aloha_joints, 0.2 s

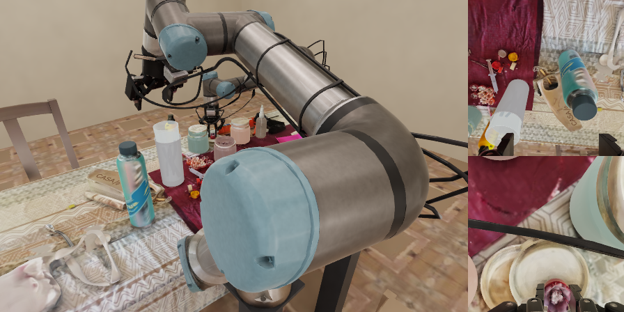R joints 86 -43 67 -114 -90 36, 773 -165 33, 0 0 -100, 64 77 0, 29. L joints 73 -127 112 -103 -83 -17, 371 314 425, 47 -1 -88, -3 100 -2, 87. Camera -324 626 688, 66 -56 -50, -65 -76 0
[1.280, -2.209, 1.950, -1.790, -1.440, -0.291, 1.00, 1.506, -0.751, 1.176, -1.992, -1.573, 0.634, 0.33]

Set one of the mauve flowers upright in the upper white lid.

[1.280, -2.209, 1.950, -1.790, -1.440, -0.291, 1.00, 1.506, -0.750, 1.176, -1.992, -1.573, 0.634, 0.50]
